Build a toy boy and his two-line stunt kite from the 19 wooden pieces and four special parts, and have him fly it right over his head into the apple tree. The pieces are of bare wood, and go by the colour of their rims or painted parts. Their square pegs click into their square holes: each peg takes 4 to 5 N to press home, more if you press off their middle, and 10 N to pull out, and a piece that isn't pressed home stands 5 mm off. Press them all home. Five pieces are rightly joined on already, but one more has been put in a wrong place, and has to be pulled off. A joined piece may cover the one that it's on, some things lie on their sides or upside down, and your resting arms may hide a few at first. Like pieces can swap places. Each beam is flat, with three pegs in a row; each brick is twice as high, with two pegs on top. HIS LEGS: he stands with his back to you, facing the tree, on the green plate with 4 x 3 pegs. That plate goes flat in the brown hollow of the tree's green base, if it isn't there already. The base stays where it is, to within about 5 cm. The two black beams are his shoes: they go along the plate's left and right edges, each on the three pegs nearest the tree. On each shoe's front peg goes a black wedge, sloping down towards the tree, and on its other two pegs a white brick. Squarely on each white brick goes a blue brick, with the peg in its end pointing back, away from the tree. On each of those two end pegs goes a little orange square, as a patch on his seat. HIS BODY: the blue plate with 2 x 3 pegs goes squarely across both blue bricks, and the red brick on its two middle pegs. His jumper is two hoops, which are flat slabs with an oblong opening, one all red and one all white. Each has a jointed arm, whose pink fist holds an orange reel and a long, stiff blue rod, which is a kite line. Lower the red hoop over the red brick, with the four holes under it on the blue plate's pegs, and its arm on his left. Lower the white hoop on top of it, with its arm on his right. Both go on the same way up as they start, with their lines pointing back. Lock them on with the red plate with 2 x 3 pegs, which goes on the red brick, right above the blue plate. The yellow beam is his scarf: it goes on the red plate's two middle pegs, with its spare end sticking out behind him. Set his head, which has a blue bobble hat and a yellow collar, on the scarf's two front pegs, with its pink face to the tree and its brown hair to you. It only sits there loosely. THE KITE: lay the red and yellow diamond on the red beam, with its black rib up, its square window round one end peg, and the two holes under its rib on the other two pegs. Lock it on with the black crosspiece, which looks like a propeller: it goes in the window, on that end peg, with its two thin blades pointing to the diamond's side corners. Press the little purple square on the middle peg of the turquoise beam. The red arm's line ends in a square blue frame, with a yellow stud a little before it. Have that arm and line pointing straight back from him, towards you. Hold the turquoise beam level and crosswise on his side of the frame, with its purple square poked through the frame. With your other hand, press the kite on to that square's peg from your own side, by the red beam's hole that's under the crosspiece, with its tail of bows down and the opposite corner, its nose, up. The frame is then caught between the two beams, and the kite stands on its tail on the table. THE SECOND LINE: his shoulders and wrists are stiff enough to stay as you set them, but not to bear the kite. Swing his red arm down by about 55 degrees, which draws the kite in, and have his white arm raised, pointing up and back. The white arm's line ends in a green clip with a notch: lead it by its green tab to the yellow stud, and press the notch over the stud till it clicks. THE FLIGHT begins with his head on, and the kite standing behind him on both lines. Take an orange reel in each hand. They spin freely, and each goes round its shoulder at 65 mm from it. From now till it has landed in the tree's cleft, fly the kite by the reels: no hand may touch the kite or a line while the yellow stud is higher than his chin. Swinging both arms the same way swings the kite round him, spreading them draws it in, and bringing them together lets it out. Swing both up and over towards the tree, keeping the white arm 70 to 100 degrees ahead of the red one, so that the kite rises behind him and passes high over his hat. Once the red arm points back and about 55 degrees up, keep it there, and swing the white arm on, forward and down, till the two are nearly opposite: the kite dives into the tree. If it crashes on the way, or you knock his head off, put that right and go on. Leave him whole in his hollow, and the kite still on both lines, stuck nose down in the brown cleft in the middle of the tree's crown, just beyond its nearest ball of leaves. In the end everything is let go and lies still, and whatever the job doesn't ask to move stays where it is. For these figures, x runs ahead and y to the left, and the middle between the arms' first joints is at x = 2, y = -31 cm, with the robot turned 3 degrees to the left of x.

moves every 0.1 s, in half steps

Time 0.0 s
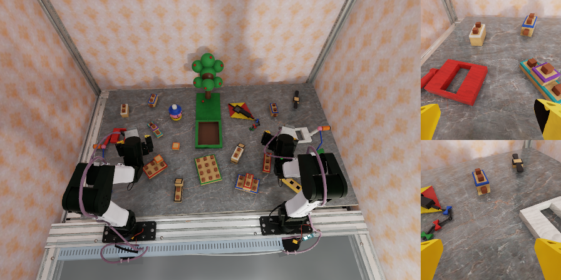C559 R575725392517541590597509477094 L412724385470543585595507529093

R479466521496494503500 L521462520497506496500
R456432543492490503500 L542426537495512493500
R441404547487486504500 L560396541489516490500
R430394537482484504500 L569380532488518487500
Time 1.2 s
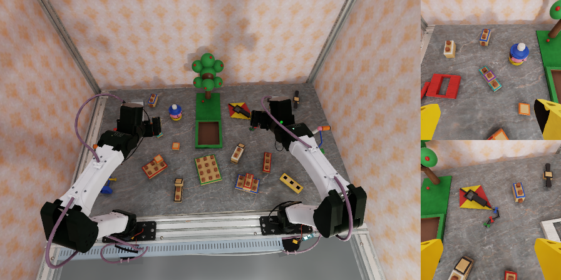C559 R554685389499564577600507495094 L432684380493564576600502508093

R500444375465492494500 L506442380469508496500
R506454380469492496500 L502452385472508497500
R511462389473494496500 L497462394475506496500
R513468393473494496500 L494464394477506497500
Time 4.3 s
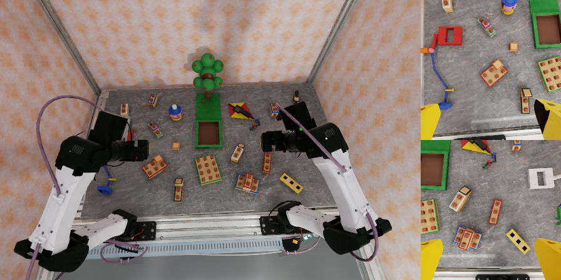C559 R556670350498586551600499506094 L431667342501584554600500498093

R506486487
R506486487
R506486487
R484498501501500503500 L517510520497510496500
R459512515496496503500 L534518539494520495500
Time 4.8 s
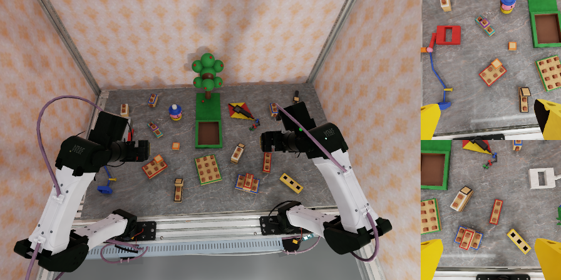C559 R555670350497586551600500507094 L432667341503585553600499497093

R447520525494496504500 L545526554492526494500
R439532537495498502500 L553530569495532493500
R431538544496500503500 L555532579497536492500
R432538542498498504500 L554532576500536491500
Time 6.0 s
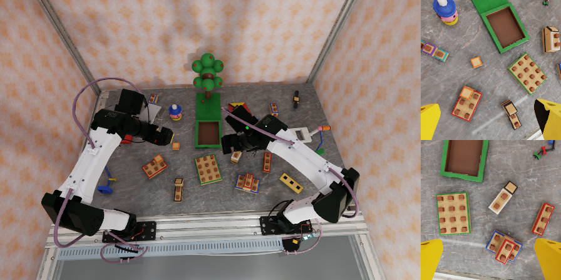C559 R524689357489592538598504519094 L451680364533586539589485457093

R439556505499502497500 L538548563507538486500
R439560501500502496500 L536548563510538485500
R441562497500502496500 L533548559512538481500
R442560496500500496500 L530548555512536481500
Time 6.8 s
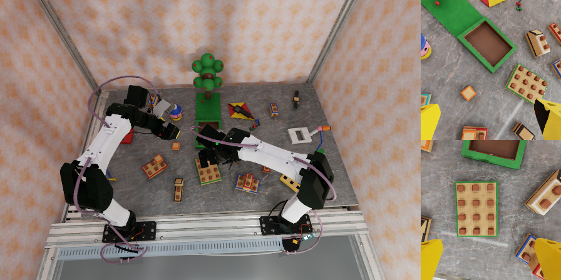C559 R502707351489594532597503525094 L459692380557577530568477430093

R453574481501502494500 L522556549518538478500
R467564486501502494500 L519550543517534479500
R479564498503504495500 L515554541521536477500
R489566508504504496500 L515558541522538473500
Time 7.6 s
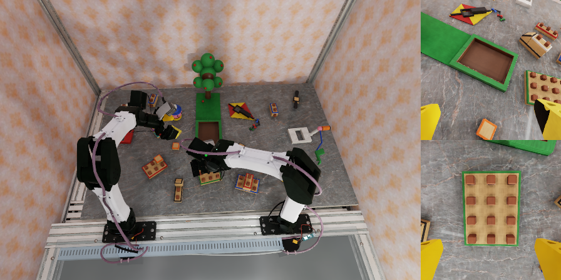C559 R495719348489595530597503526094 L462707392579558522539480410093

R507516504504502493500 L503542517529530472500
R509514504504502493500 L498540513527526473500
R509514504504502493500 L497538505527524473500
R509514504504502493500 L494542504524522474500
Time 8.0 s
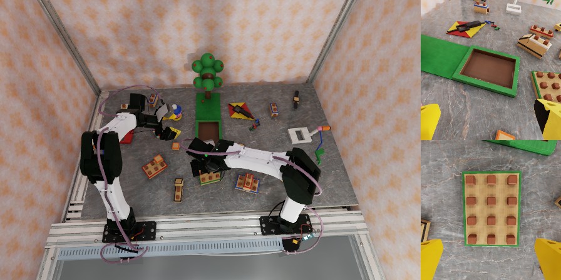C559 R495720348489595530597503526094 L462711396586547520528490404093

R509514504504502493500 L494542499515518479500
R509514504504502493500 L493538496514514480500
R508514502504502493500 L494534495513514482500
R506512501503502495500 L490536493513512482500
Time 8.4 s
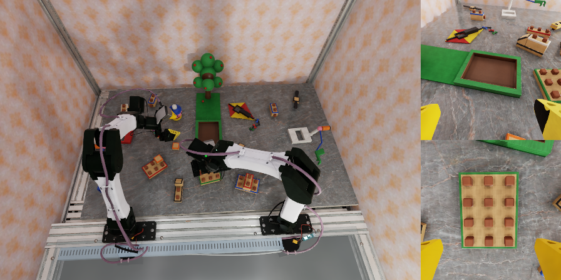C559 R496721349491594532597501525094 L462713397590540518522496403093

R504508500 L487542494512512481500
R502504501 L488544492510512480500
L489542490509512482500
L492534489505510485500
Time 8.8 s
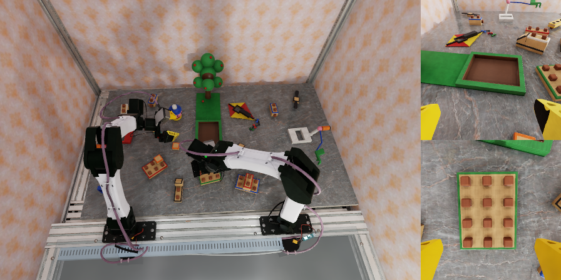C559 R496721349491594532597501525094 L461716398592534517518500402093

L493528487502506487500
L493524487501504489500
L493526487498504490500
L492526485497504492500
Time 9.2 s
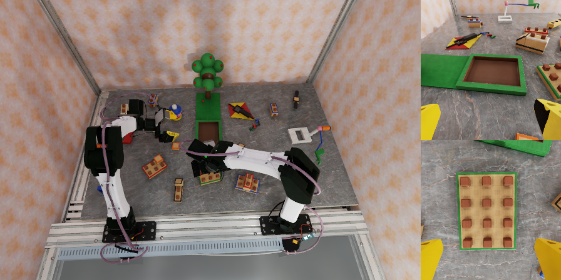C559 R496721349491594532597500525094 L461716398593533517517502401093

L491526487496504491500
L491526487496504491500
L491526487495502493500
L491528487493502492500
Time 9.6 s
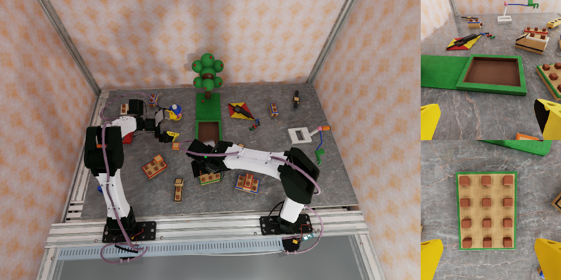C559 R496721349492594532597500525094 L461716398593533517516503401093

L491528487493502492500
L491528487493502492500
L491528487493502492500
L491528487493502492500
L493526487495502493500
L497518492
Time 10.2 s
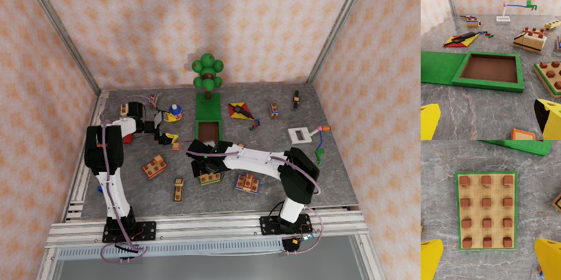C559 R496721349492594532597500525094 L460719397594531516516500401093

L500504496
hold
hold
hold
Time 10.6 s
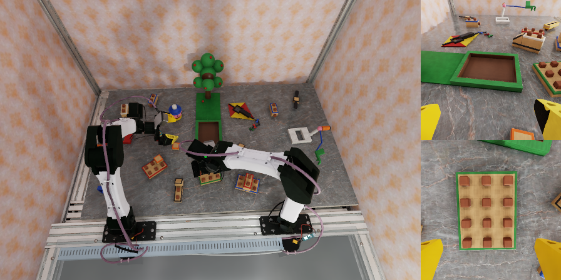C559 R496721349492594532597500525094 L460719396594530515516499401093

hold
R497510501
R496520503
R494524504
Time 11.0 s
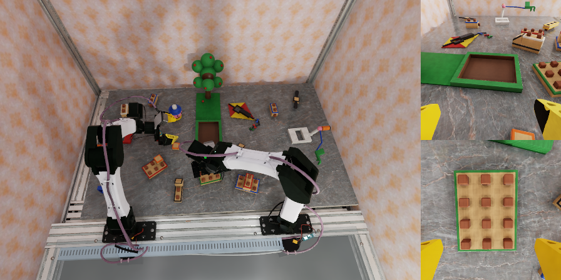C559 R497723349493594532597499525094 L460719396594529515516500401093

R494516504
R492510507
R492508507501498503500
R492514507
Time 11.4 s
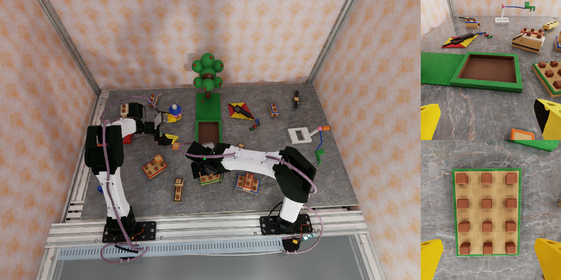C559 R496725349492594532597499525094 L460719396594529515516500401093

R493516505
R495516506
R495508506
R496502504
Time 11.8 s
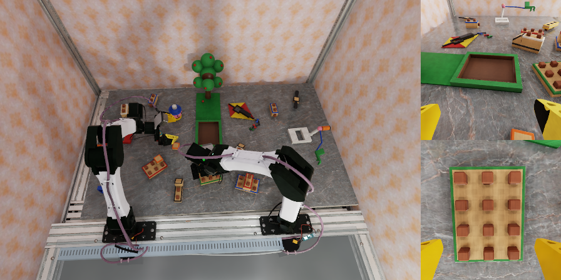C559 R495728350493595532597499525094 L460719396594529515516500401093

R497498505
R498498504
R498498504
hold
R498498504
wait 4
R500510504
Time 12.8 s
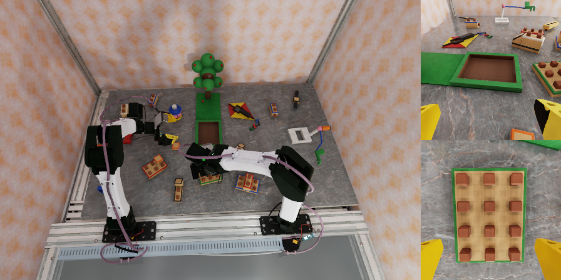C559 R495728350492594532597500525094 L460719396594529515516500401093

R497520505
R498526504
R499522502
R500516504
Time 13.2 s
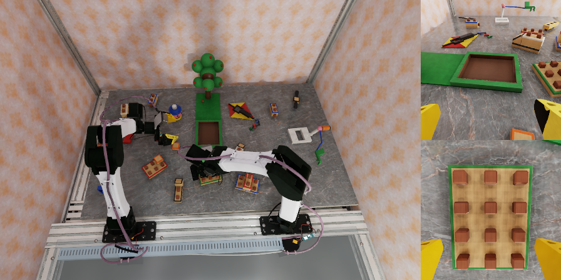C559 R495731350492594532597499526094 L460719396594529515516500401093

R499514506
R499518506
R502522505500502500500
R502520505
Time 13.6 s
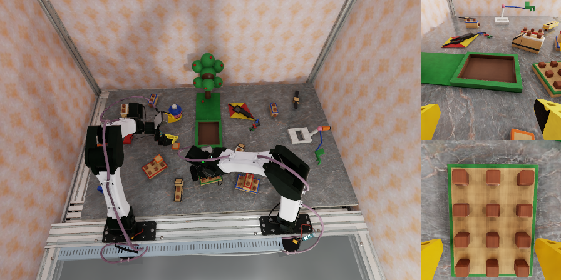C559 R494734350492594532596499526094 L460719396594529515516500401093

R502512505
R502506505
R502502505
R504502504
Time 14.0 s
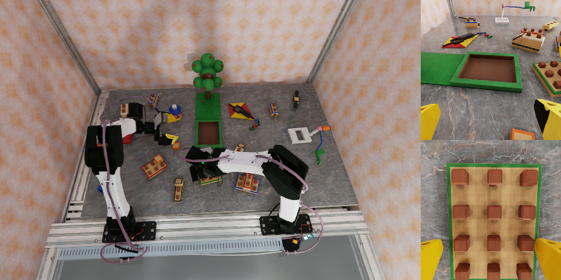C559 R494735350491594533596500526094 L460719396594529515516500401093

R504504504
R504504504
R507504504
R507502504
R507504504
R504502504
R504502504
R505502503
R505502503
R508502506
R510504507
R510504507499502497460
R509502504499502497460
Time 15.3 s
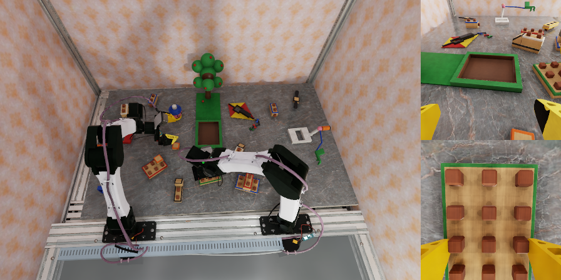C559 R494735351492594533596500526077 L460719396594529515516500401093

R507502504498502499460
R507502504498502499460
R507502504498502499460
R507502504
R507502504
R507502504
R507502504
R507502504
R505502503
R505502503
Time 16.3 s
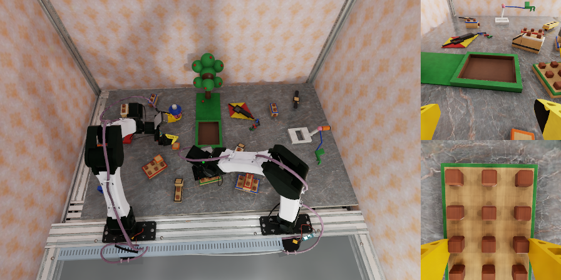C559 R494735351492594533597500526077 L460719396594529515516500401093

R505502503
hold
R502502496
R502502496
R502502496
R502502496
R502502496
R502502496
R502502496
R502502496
R493464505503502504490
R486426515504502509490
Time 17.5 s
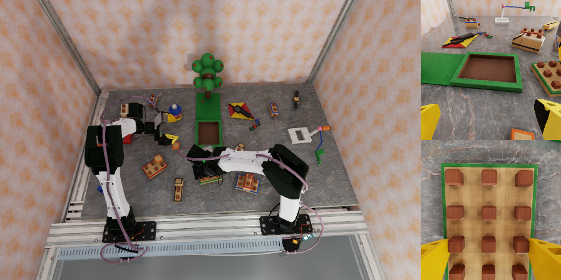C559 R495735352492594532597499525077 L460719396594529515516500401093

R479408541504506509490
R472396564506508510490
R472410580505510507490
R480442581502510501490
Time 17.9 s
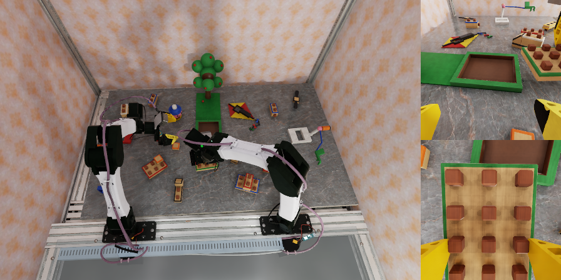C559 R491722363489593536598504519077 L460719396594529515516500401093

R490476560498506495490
R496484558496506494490
R495476564497506496490
R488468570502506501490
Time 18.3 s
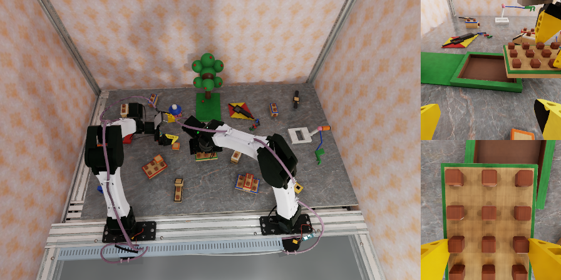C559 R491722372495594534599500514077 L460719396594529515516500401093

R493468577503508504490
R498472575502508501490
R499476569500506500490
R505480572502508501490
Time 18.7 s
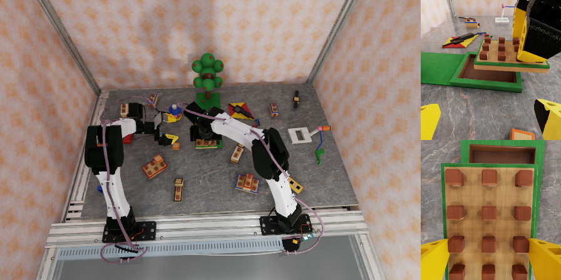C559 R492721386497594535600501507077 L460719396594529515516500401093

R509482567500506500490
R507482562502506501490
R505492549
R503498535502502501490
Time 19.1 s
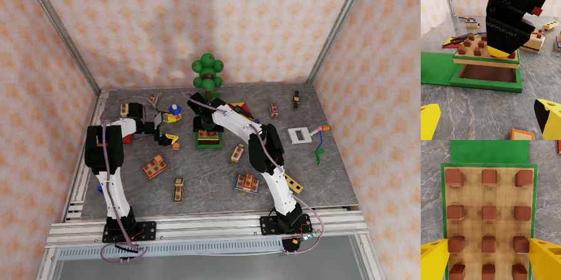C559 R495722398500594535600500501077 L460719396594529515516500401093

R496496518
R488498510
R487498504
R487502504503496504490
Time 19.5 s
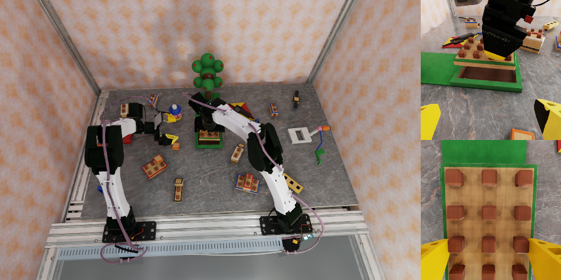C559 R496724399501594533600499500077 L460719396594529515516500401093

R487502504
R486504506
R486510506
R487514504
